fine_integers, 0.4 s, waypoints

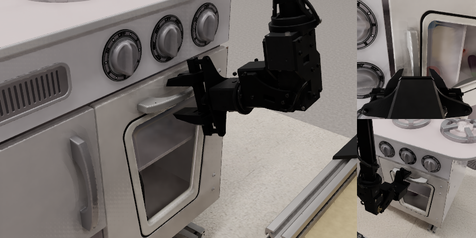R 302 50 251, 95 0 -31, -31 1 -95, 38. Camera -29 448 510, 56 -66 -49, -76 -65 0
30194,5005,25063,-14251,14432,-10370,3799

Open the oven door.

30190,4932,24743,-14661,14517,-10297,3763
